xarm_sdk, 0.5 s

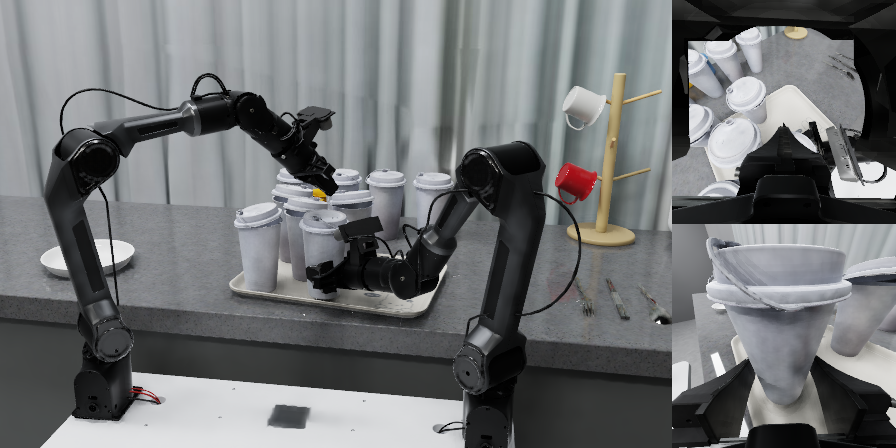R 243 -14 61, 62 75 -20, 77 -64 -1, 67. L 275 -11 208, 50 -53 -69, -72 -69 1, 0. Camera -910 -228 513, 94 16 -30, 17 -99 0
right.set_servo_cartesian([243.0, -14.1, 61.3, -178.4, -78.2, 48.8])
right.set_gripper_position(569)
left.set_servo_cartesian([274.6, -11.1, 208.3, 179.3, -46.7, -45.9])
left.set_gripper_position(0)

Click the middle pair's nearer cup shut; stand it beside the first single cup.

right.set_servo_cartesian([271.1, -49.3, 104.1, -180.5, -83.2, 44.5])
right.set_gripper_position(539)
left.set_servo_cartesian([396.4, -27.2, 207.5, 179.6, -47.0, -39.1])
